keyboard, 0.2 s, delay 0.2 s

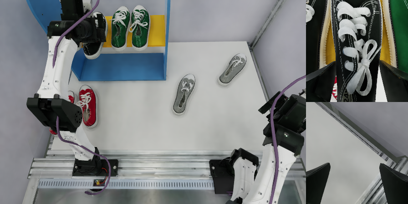R 480 648 276, 66 51 55, 64 0 -77, 86. L -266 535 601, -2 61 79, 100 1 2, 74. Camera 859, -2 88 47, 100 3 0

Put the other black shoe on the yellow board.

L> f5 w14 i1 x41
